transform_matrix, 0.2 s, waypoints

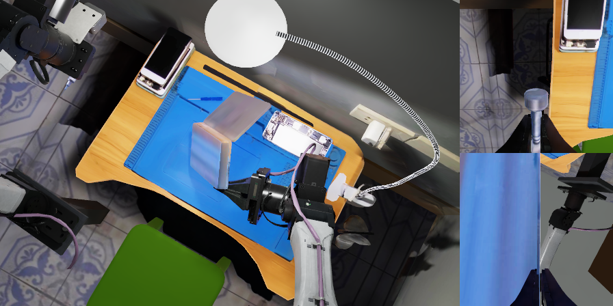R 265 -21 147, -33 93 -18, -86 -37 -34, 2. L 319 338 199, 19 2 -98, 6 -100 0, 6. Camera 226 -69 975, 13 8 -99, 55 -83 0
right matrix: 0.383 -0.864 -0.326 0.265 -0.047 -0.371 0.927 -0.021 -0.923 -0.340 -0.182 0.147; gripper: 0.002
left matrix: 0.979 0.063 0.193 0.319 0.061 -0.998 0.016 0.338 0.194 -0.003 -0.981 0.199; gripper: 0.006

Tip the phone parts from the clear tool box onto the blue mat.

right matrix: 0.339 -0.879 -0.335 0.260 -0.058 -0.375 0.925 -0.022 -0.939 -0.295 -0.178 0.138; gripper: 0.000
left matrix: 0.979 0.064 0.195 0.319 0.062 -0.998 0.017 0.338 0.195 -0.004 -0.981 0.199; gripper: 0.000
